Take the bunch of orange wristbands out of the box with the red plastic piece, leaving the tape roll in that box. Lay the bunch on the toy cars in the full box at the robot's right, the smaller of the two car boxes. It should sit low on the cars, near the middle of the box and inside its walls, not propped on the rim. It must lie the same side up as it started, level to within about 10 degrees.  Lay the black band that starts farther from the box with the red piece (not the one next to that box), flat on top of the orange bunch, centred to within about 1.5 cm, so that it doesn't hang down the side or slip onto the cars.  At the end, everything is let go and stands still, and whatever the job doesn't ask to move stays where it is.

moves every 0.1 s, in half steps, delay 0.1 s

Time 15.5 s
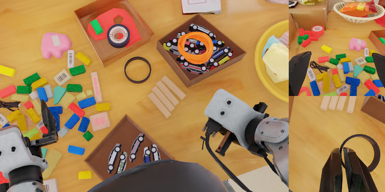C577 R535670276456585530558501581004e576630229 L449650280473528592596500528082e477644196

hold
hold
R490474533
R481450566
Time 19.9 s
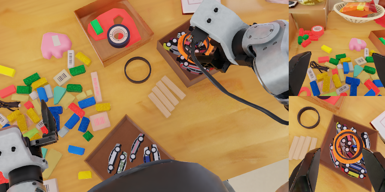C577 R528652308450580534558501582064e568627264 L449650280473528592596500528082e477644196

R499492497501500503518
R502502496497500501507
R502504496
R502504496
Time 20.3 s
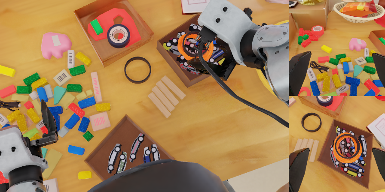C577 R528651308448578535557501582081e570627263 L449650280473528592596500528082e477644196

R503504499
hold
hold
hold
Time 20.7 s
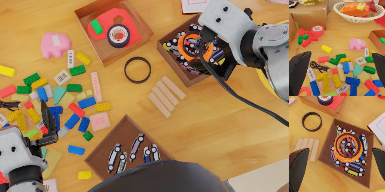C577 R528651308449579534558502582081e570627263 L449650280473528592596500528082e477644196

hold
hold
hold
hold
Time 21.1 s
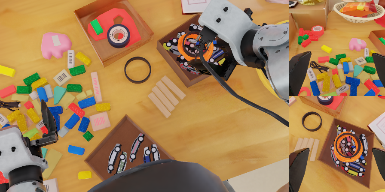C577 R528651308449579534558502582081e570627263 L449650280473528592596500528082e477644196

hold
hold
hold
hold
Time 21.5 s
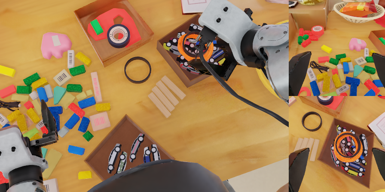C577 R528651308449579534558502582081e570627263 L449650280473528592596500528082e477644196

hold
hold
hold
hold
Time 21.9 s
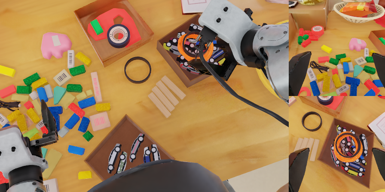C577 R528651308449579534558502582081e570627263 L449650280473528592596500528082e477644196

done
